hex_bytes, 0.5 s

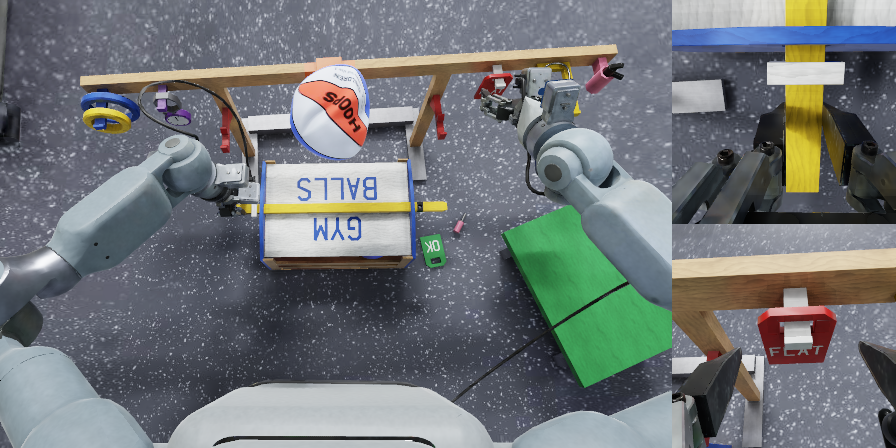R 322 805 467, -6 64 76, 100 0 8, 77. L -226 1045 292, 16 99 0, 2 0 -100, 22. Camera 1213, -1 97 24, 100 1 0

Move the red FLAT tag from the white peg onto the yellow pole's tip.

8008008008008008003C285280080E800800800EAA
